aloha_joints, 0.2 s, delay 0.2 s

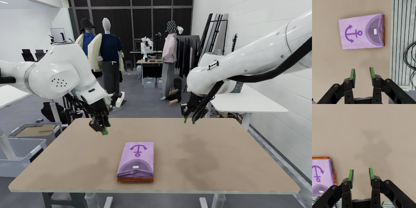R joints 31 -5 -10 -127 7 135 18, 531 -193 166, 17 17 -97, 1 -98 -18, 36. L joints -31 -31 1 -146 -1 129 61, 381 187 215, 19 -16 -97, -98 -2 -19, 36. Camera -158 -32 563, 92 2 -40, 1 -100 -1
[-0.544, -0.544, 0.022, -2.540, -0.013, 2.251, 1.062, 0.44, 0.541, -0.088, -0.173, -2.215, 0.118, 2.353, 0.323, 0.45]

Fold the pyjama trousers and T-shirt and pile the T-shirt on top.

[-0.552, -0.521, 0.046, -2.507, -0.021, 2.226, 1.088, 0.44, 0.541, -0.088, -0.173, -2.215, 0.118, 2.353, 0.323, 0.43]
